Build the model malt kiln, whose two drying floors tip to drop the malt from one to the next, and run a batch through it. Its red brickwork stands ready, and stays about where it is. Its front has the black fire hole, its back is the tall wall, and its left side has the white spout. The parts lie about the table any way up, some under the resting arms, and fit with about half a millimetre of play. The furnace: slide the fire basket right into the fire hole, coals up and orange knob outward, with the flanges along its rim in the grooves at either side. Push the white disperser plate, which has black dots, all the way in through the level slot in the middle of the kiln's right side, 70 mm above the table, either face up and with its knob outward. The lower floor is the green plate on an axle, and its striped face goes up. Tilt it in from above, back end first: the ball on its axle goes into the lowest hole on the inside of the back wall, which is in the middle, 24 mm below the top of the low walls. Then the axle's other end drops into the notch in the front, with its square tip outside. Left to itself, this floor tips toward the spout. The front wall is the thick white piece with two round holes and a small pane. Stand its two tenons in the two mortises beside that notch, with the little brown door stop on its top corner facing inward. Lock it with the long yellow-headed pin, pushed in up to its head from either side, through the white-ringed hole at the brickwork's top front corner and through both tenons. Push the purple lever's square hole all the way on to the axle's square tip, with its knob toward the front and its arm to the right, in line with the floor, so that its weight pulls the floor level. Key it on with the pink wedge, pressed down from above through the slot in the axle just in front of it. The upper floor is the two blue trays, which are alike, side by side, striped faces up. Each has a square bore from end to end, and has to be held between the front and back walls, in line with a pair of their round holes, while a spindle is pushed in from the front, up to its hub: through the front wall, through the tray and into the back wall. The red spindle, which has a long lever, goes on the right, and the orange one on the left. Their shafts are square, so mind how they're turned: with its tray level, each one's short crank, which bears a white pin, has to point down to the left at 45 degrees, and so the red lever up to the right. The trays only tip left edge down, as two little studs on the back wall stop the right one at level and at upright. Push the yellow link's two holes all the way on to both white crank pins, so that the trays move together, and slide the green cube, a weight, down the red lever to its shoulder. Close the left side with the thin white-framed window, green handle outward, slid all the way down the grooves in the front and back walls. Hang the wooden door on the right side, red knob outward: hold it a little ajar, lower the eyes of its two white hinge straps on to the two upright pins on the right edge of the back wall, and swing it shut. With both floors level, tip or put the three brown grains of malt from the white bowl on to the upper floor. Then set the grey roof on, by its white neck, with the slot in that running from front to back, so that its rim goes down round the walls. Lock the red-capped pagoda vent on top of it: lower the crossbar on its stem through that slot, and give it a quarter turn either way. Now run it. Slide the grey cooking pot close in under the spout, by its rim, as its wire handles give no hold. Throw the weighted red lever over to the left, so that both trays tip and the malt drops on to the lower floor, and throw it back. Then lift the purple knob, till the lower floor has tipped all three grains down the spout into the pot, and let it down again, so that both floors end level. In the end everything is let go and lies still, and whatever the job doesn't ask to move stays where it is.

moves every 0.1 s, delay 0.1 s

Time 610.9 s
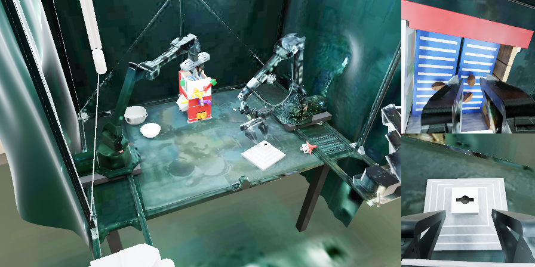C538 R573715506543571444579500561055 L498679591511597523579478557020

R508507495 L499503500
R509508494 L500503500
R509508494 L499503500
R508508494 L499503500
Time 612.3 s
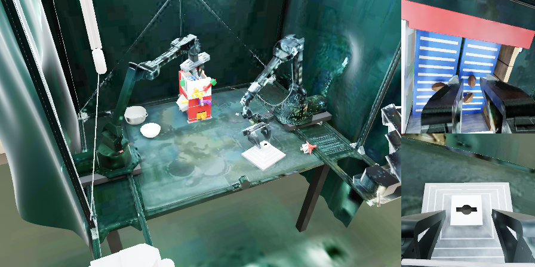C538 R576719504544571444579499561055 L498679591511597523579478557020

hold
hold
R500500500499500500460
R500499500499499500460
R500500500500500500460
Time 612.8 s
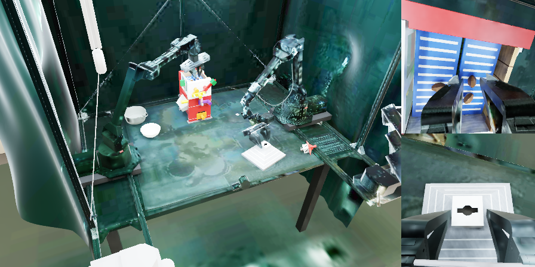C538 R576719503544570444579500562036 L498679591511597522579478557020

R500500500500500500465
R500500500500500500465
R500500500500500500465
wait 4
R500490500 L500498500
R500479500 L500495498
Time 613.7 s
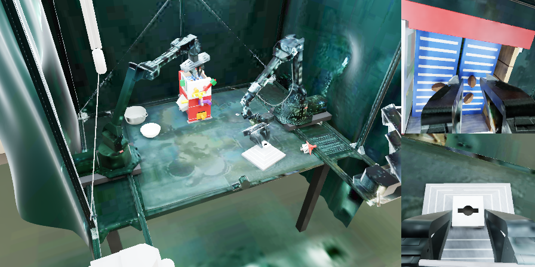C538 R577719504544570444579499562036 L498679591511597522579478557020

R496467502500502501490 L500493498
R491457504499503502490 L500492499
R486456505498504503490 L501492499
R483456508498506503490 L501491499
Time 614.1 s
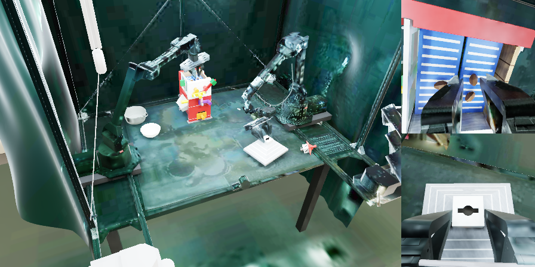C538 R577709505545570444579497561036 L498678591510597522579479557020

R481456509499508503490 L501492499
R481454510499508502490 L501491499
R485466507499506502490 L502492499
R485466508498506503490 L501491498
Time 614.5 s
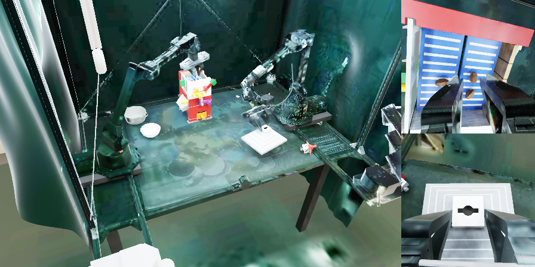C538 R574696508541570441584497555036 L497677591510597522579479557020

R483462509499508503490 L501490498
R481455511499509503490 L501488497
R485467509499506503490 L502489498
R485466509498506503490 L502490497
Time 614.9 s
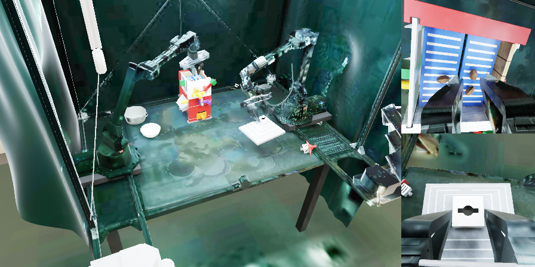C538 R570686511536570439587497549036 L497675590510597522579479557020

R483462510499508503490 L501489497
R481455513499510503490 L501488496501502499500
R485466510499507503490 L502490497
R485466510499507503490 L502487497
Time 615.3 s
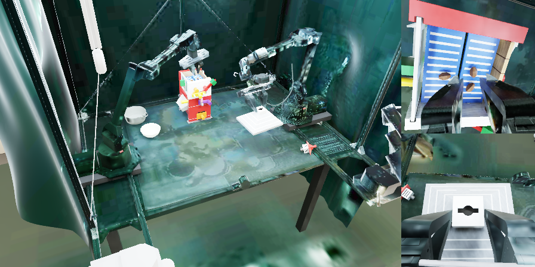C538 R567676514532570436591497542036 L497674590510597521579479557020

R483462511499508503490 L501485496
R481455514499510504490 L501485495
R485466511499508503490 L501487496
R484467512499509503490 L500485496502503497500
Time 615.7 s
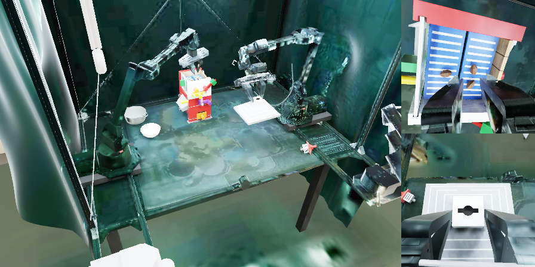C538 R563665518526570434594497534036 L496672589510597521579480557020

R481463515499510503490 L499483495504504496500
R479458519499512504490 L497482494504504496500
R484468514498509504490 L497484495503503497500
R481473517498511504490 L495485495503503497500
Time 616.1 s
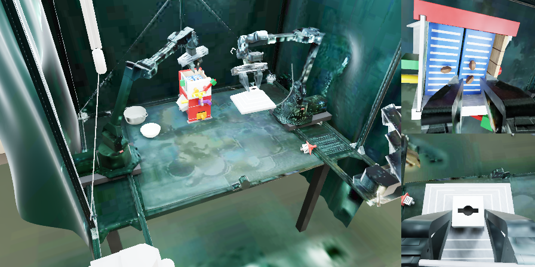C538 R558656523519571432597497524036 L496669588513596523581476554020

R476475522499515503490 L494485495504503497500
R475476523499516503490 L494483495504503496500
R472481526499517503490 L493484495504504496500
R470486529499518503490 L491484495505504496500
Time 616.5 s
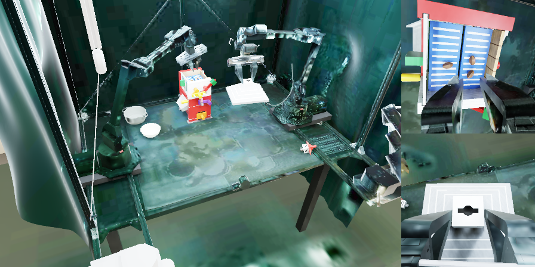C538 R551651530508571430600497509036 L495666586517595526582472550020

R473489525499516503490 L491485496504503497500
R471492526499517503490 L492485496504503497500
R469492528499518503490 L491485495504503496500
R472493525499516503490 L492485496504502496500
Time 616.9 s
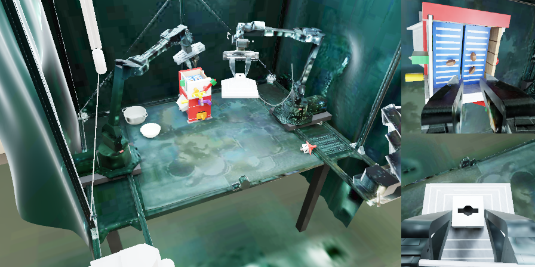C538 R543650538494571430599498490036 L493663585521593529583467546020

R471493527500517503490 L492485496504503496500
R469493529500519502490 L492486496505503497500
R472493526500516502490 L493487496504503497500
R471493529500516503490 L492486496504503497500
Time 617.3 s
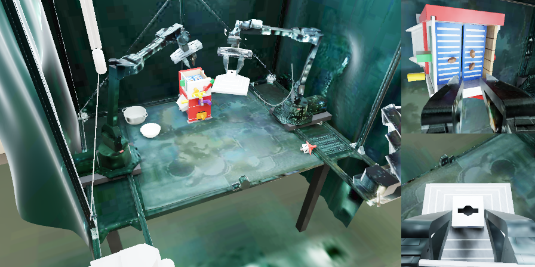C538 R534650546481571432596498471036 L491659583526591532583462542020

R469493531500518503490 L491487495505503497500
R473492527500516503490 L492488496504502497500
R472492529500517503490 L492487496504503497500
R469492531500519503490 L492487495504503497500
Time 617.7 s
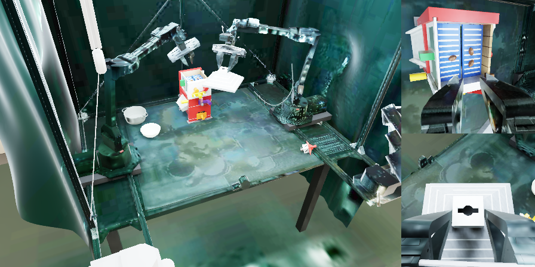C538 R526651554470571437589498455036 L489656582529589535583458537020

R473492528500516503490 L493489496504502497500
R472493530501516503490 L493489496505502497500
R470495532501518504490 L492488496505503497500
R473495529501516504490 L493489496504503498500
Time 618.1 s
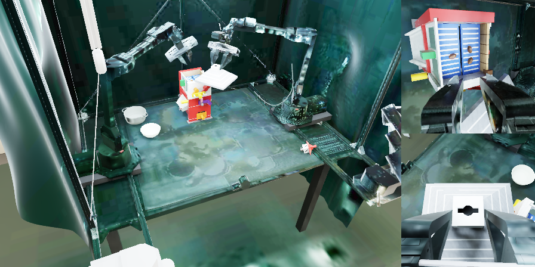C538 R517652563459572444579498439036 L487653580533586538582454533020

R473496531501517504490 L492490496504503498500
R471496533501519503490 L492490496505503497500
R473496530500517503490 L493490497504502497500
R473493532501517504490 L494491497504502498500
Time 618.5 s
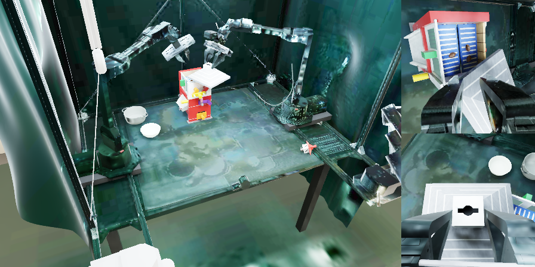C538 R509654571449572453566498425036 L485650579537583541582450528020

R470490534501518504490 L494492498503502499500
R474489531501516504490 L496494498503502499500
R476487530501515504490 L496494499503501498500
R478485528501514504490 L496495499502501499500
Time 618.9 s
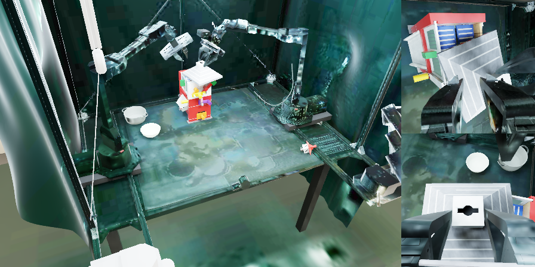C538 R501655579442572462552498415036 L483648578539582543581448526020

R480484525501513505490 L497495499502502499500
R483484523501511505490 L496497499
R487484519501508504490 L497498499
R490489515501506504490 L497497500502501499500
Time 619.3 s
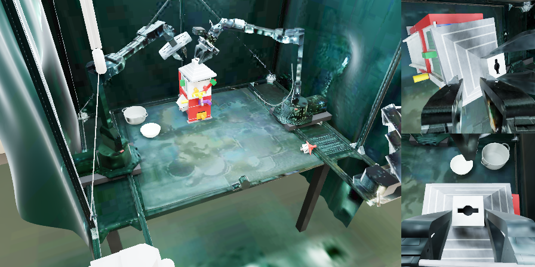C538 R496654585438572469543498410036 L482647577540581543581447524020

R493493513501505504490 L498497500
R494494511501505504490 L497497500
R495496511501505503490 L498496499502501499500
R496500510501504503490 L497497500
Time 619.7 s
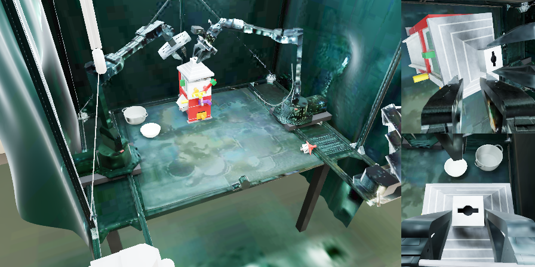C538 R494654586436572472540500408036 L482646577541580544581446523020

R496502509500504502490 L497497500
R497500509500503502490 L497498500
R498496508500503503490 L498498501
R498494507500503503490
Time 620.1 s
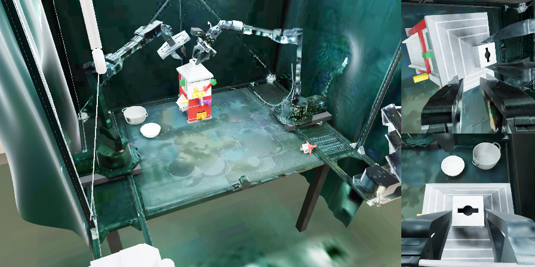C538 R493657587436572473539499408036 L481646576541579545581445522020

R498492507501502503490
R499491507501502503490
R499491507501502503490
R499492506500502502490
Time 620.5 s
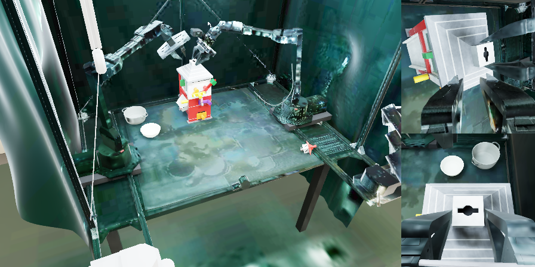C538 R493657588435571473538499407036 L481646576541579545581445522020

R500493504
R500493502
R500493500
R499493500
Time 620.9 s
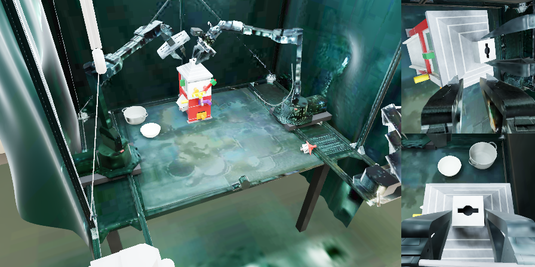C538 R493656589435571474537500407036 L481646576541579545581445522020

R500495500
R500496499
hold
hold
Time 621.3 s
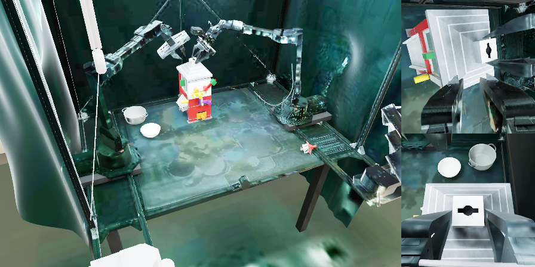C538 R493655589434571474537500407036 L481646576541579545581445522020

hold
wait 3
R501502500
R502504500
R503504501
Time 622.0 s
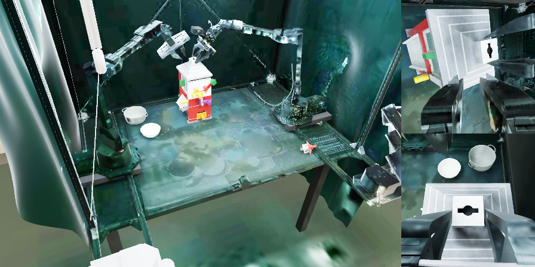C538 R493654589434570474536500407036 L481645576541579545581445522020

R504507502500500500490
R503511502
R503514502
R502514501
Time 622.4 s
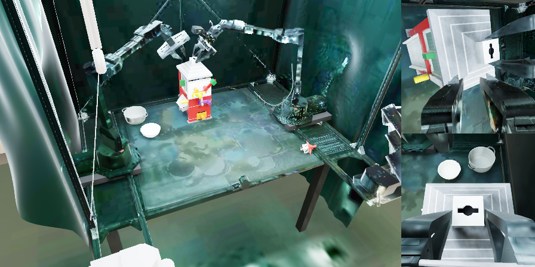C538 R493655589433569474536500407036 L481645576541579545581445522020

R502513501
R502512501
R502512501
R502511501
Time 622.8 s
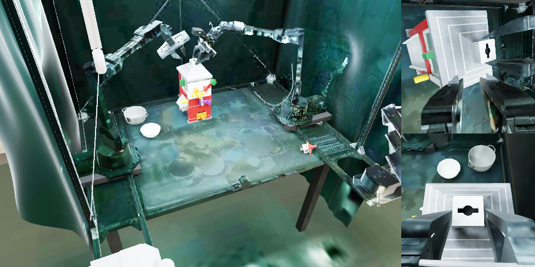C538 R493657589433569474536500407036 L481645576541579545581445522020

R502512501
R502511501
R502512501
R502514501
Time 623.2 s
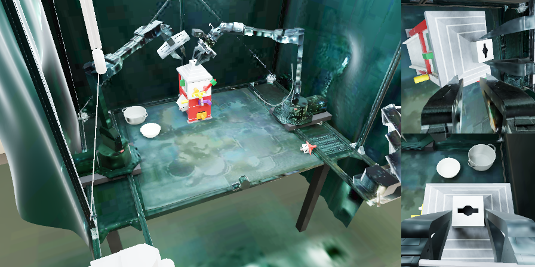C538 R493658589433569474536500407036 L481645576541579545581445522020

R502512501
R502509501
R503509501
R502509500
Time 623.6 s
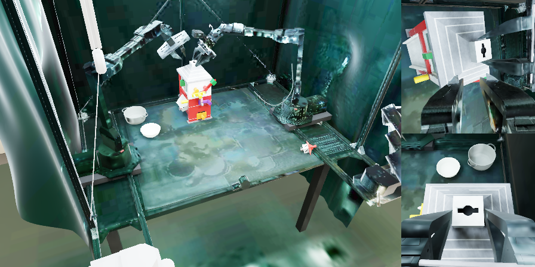C538 R493659589433569474536500407036 L481645576541579545581445522020

R502509501
R502508501
R502507500
R501506500
R500504500
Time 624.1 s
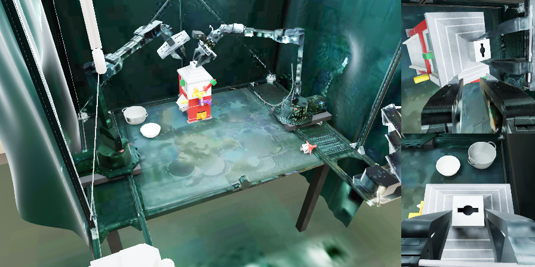C538 R494661589433570474536500407036 L481645576541579545581445522020

R500503500
R500503500
R500503500
R500502500
R500502500
hold
R500502500
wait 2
R500501500500500500520
R500500500500500500520
R500500500500500500517
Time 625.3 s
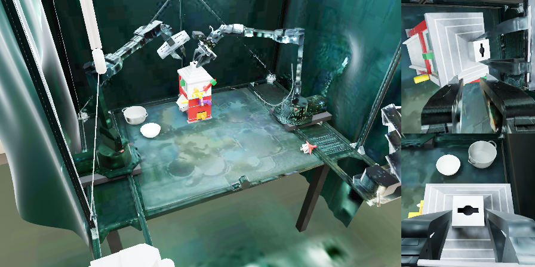C538 R494661589433570474536500407052 L481645576541579545581445522020

hold
R504493502
R509488504
R521481504500498500500
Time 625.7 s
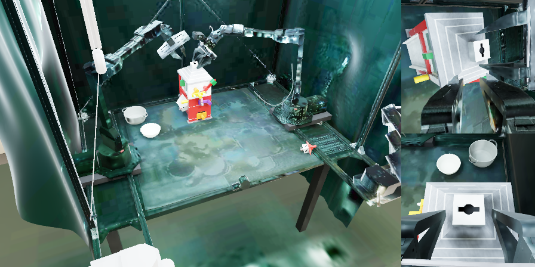C538 R495661589434571474537500407054 L481645576541579545581445522020

R530474503501496500500
R536480493503490498500
R537489484504486496500
R528495483503488497500
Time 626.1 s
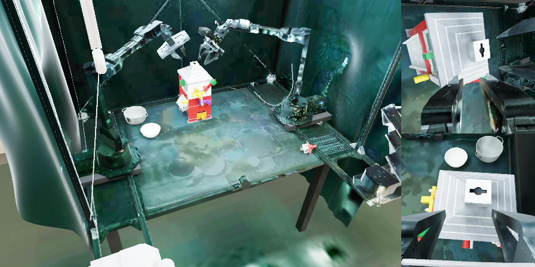C538 R506656588440574469547502412054 L481645576541579545581445522020

R529495482503487497500
R532494479504485496500
R527494482504487497500
R527492481504486497500
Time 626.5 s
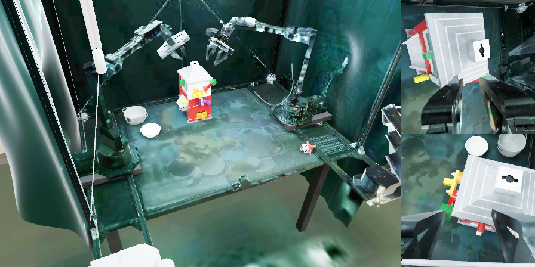C538 R516655583448577464560503420054 L481645576541579545581445522020

R531491478505484496500
R526492480504487497500
R527490479504486497500
R530489478505484496500
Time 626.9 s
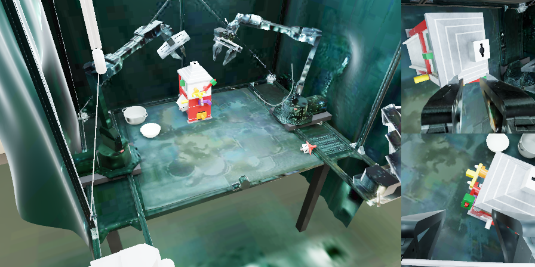C538 R526652577457581461573505431054 L481645576541579545581445522020

R526490481504486497500
R527490480505485498500
R530490479505484498500
R525491482504487499500
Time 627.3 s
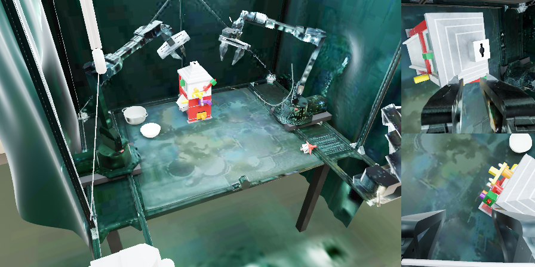C538 R536649571467585459584506446054 L481645576541579545581445522020

R527496481504486498500
R531499480506483497500
R525500482505486497500
R526502481505486497500
